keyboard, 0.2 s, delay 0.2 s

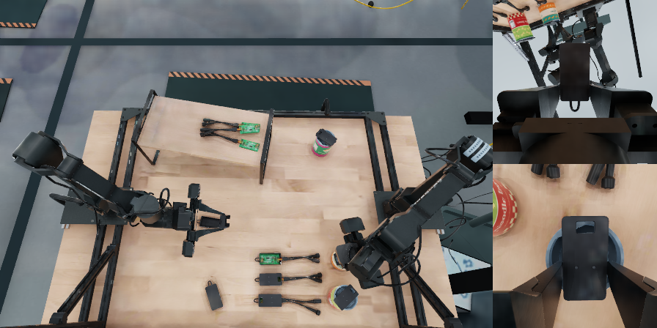R 314 957 146, -16 99 -3, -21 -1 98, 34. L -61 827 216, 99 9 -5, 8 -30 95, 35. Camera 1027, 1 91 42, 100 -1 0

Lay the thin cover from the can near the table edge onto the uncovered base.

R> x34 L> d2 r4 s2 k5 l2 x35
